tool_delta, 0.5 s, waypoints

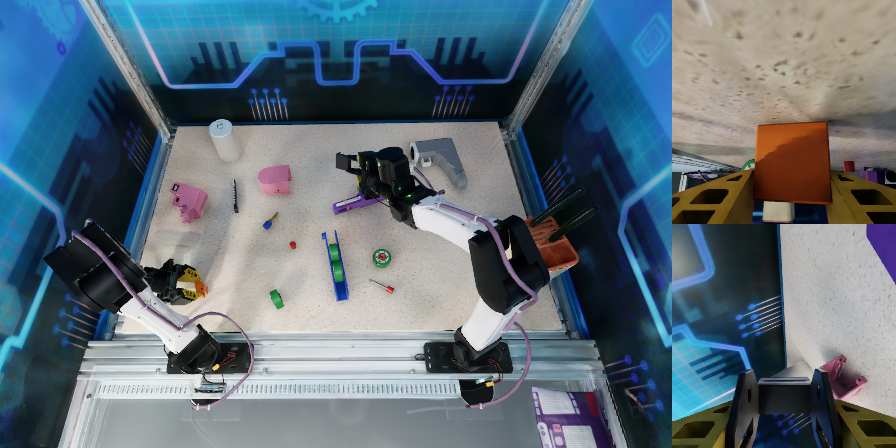R 52 772 608, -42 45 79, -2 86 -50, 40. L -372 916 336, 71 70 8, -10 -1 99, 34. Camera 951, -1 87 49, 100 2 0

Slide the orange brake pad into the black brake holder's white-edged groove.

R500500500500500500487 L479500478501500501488
